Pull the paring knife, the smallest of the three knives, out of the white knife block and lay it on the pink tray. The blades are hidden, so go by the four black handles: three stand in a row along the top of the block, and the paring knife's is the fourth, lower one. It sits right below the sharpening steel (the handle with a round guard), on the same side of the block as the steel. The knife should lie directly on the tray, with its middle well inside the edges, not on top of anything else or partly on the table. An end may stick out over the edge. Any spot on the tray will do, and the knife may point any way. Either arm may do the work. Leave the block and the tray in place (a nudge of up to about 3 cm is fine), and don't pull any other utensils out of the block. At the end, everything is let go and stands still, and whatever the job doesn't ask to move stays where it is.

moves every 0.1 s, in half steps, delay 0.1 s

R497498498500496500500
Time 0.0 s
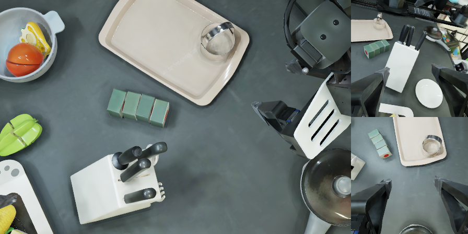C578 R529646292445574538565510575063 L457641251579536549559473424062

R494496495500494497500
R486492492499486494500
R479488488499478492500
R468478482497470490494
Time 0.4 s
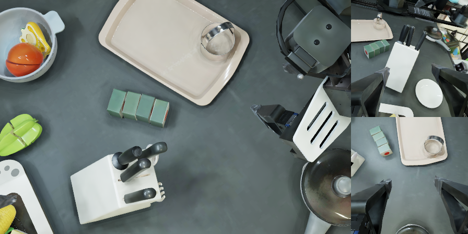C578 R528646291445576535559505581063 L457641251579536549559473424062

R462472477496466489494
R458468472494464488493
R456466468493462487500
R458466466492462488494
